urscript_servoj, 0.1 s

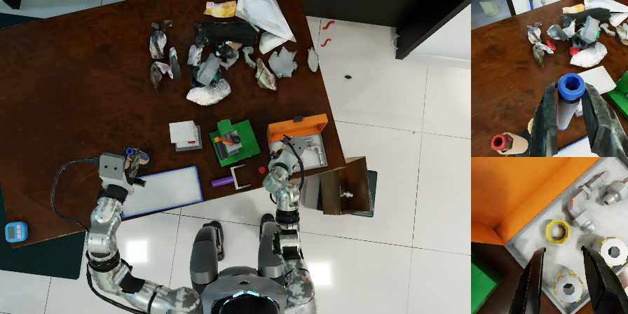R joints -44 -3 -12 14 48 53 -67, 380 -162 51, 52 -33 -79, -57 -82 -4, 31. L joints -45 72 12 0 -70 69 -8, 379 248 305, 88 -23 -41, -25 -97 0, 18. Camera 261 5 1189, 10 -1 -99, -5 -100 0
servoj([-0.7677, -0.0476, -0.2063, 0.2472, 0.8452, 0.9260, -1.1627]) # right
rq_move(152) # right
servoj([-0.7838, 1.2578, 0.2050, -0.0019, -1.2287, 1.2011, -0.1322]) # left
rq_move(196) # left

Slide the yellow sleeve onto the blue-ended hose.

servoj([-0.7839, -0.0267, -0.1868, 0.2795, 0.8226, 0.9029, -1.1726]) # right
rq_move(255) # left
